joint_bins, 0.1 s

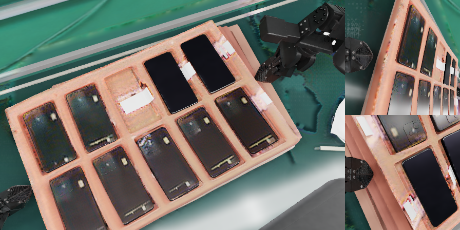R joints -6 -59 13 -112 0 49 65, 423 -333 83, 17 33 -93, 89 -45 0, 0. L joints 2 49 -5 -87 14 2 -65, 412 292 72, 29 -75 -59, -93 -36 0, 0. Camera 152 56 839, 34 -17 -93, -45 -89 0

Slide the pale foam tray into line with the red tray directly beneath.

126 130 129 126 128 130 129 0 128 127 128 127 129 127 128 0
